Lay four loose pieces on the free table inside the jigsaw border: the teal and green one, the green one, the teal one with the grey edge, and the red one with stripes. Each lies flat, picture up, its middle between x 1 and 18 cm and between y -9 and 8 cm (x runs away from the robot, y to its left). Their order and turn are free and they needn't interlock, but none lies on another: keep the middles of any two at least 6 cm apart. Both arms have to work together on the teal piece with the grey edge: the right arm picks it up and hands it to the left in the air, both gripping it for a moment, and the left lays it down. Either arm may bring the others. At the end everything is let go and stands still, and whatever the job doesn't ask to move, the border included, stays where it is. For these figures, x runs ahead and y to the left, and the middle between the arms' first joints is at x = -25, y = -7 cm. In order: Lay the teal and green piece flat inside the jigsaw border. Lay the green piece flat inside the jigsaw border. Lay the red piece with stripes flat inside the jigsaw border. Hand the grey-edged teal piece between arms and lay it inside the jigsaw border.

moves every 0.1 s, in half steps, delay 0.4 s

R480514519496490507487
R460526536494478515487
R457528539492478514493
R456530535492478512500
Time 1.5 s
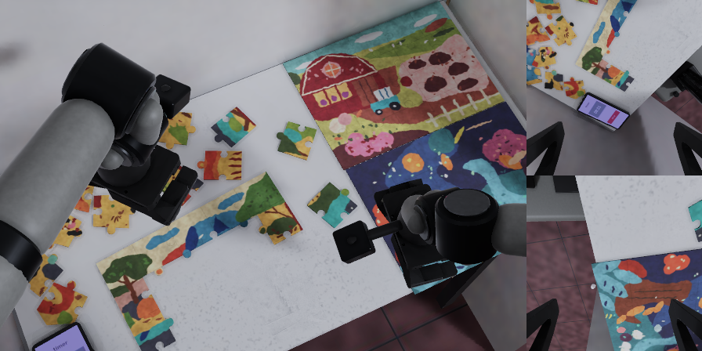C567 R550746330500600498473502596089e617659297 L464700331503600499589497455089e446628261

R451532540494476515500
R456530535492476514500e476530526
R456530535492476514500e473532528
R453528540491476516500
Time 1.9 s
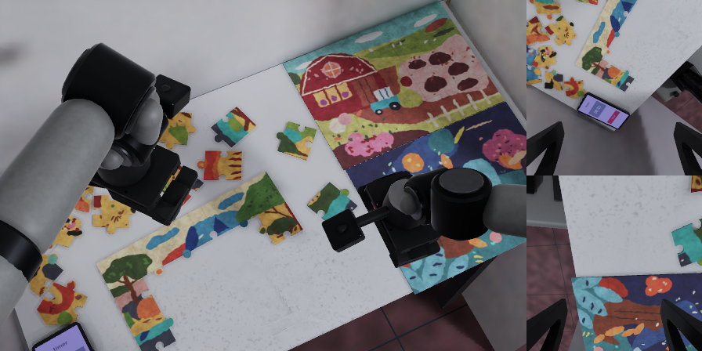C567 R542752338492599493460503592075e614664301 L464700331503600499589497455089e446628261

R451524538494478515500
R460528528492480512500
R464526523493480510500
R470520524495484509500
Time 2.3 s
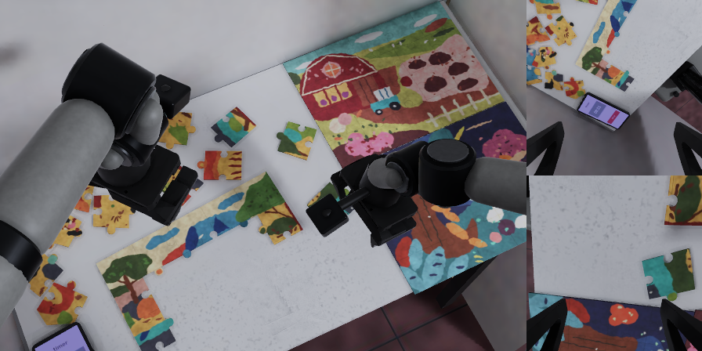C567 R533758347482597486445502584075e609671306 L464700331503600499589497455089e446628261

R474514517496486507500
R481512513496488505500
R486508511498492506500
R493510504
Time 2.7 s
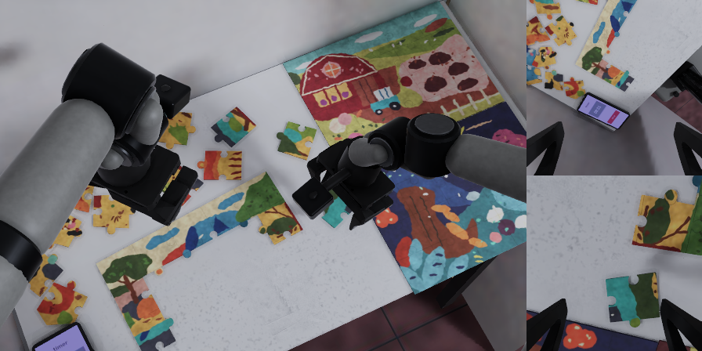C567 R526763353477595479435501576075e603679310 L464700331503600499589497455089e446628261

R498512499
R500512500
R500510500
R499510502
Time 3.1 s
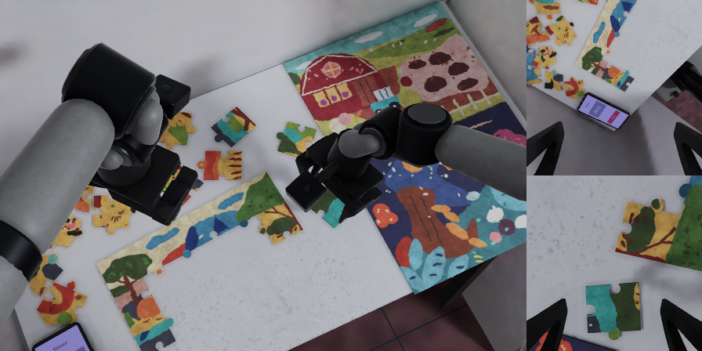C567 R523765355475594477432500573075e600683312 L464700331503600499589497455089e446628261

R498508501
R499508502
R499504504
hold
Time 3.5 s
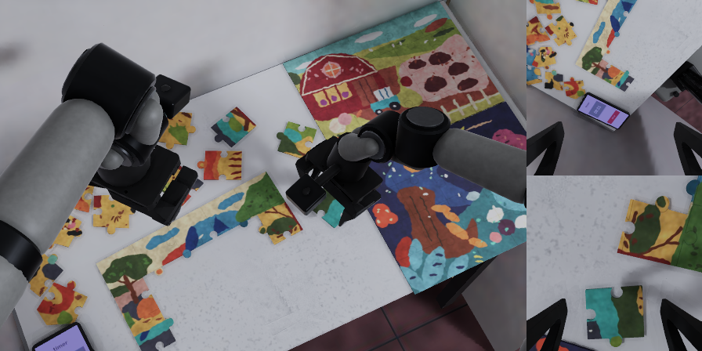C567 R523768355475594476432501573075e599684312 L464700331503600499589497455089e446628261

R497498503
R497498503
R499498504
hold
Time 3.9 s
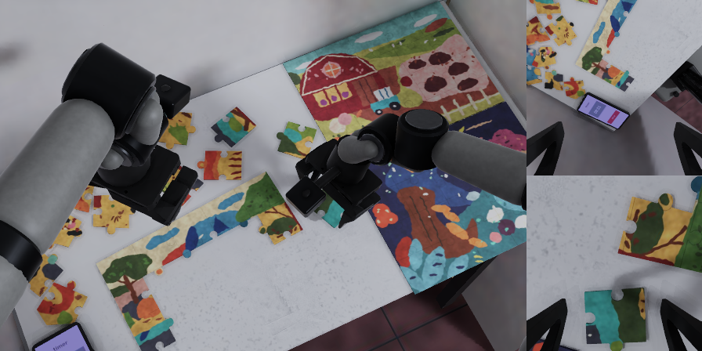C567 R523769354475594476432501573075e599685312 L464700331503600499589497455089e446628261

hold
hold
R504516501500494500500
R506532500500488500500
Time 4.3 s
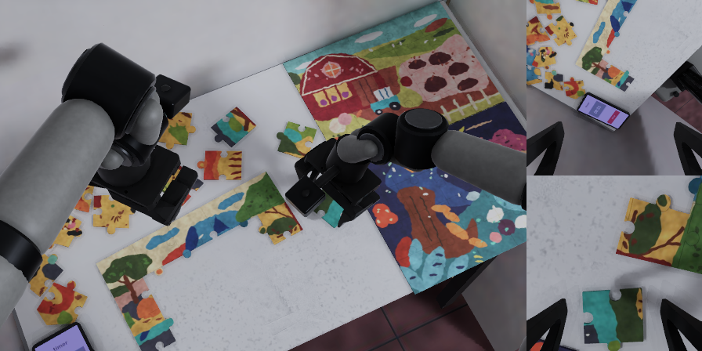C567 R523769355475594476431500573075e599685312 L464700331503600499589497455089e446628261

R504532495499492498500
R498520493
R497508497
R501506498
R502506499
